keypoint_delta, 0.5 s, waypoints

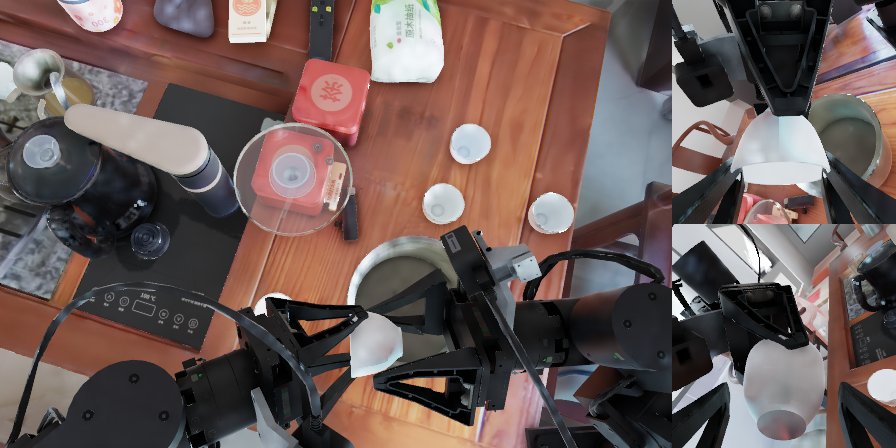R 45 400 -9, -100 2 -7, -3 72 69, 73. L 16 400 -6, 88 32 35, 3 70 -72, 53. Camera 630, 1 97 24, 100 -1 0

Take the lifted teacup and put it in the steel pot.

R499500500500503507500493500 L500500500500496504500504495
